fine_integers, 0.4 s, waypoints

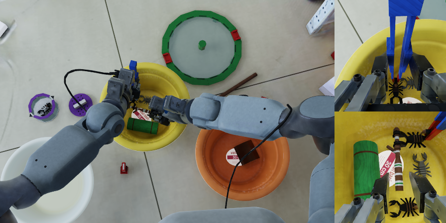R 446 90 63, 23 56 -80, 95 -32 5, 28. L 539 135 147, 63 -23 -74, -31 -95 3, 25. Camera 112 53 1433, 23 -1 -97, -6 -100 0
44641,9009,6339,-21842,-15910,-7757,2794,53942,13493,14719,27762,-4267,10669,2456

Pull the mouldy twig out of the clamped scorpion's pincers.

44897,9245,4275,-21965,-15829,-7746,2762,53943,13479,14740,27841,-4102,10606,1210
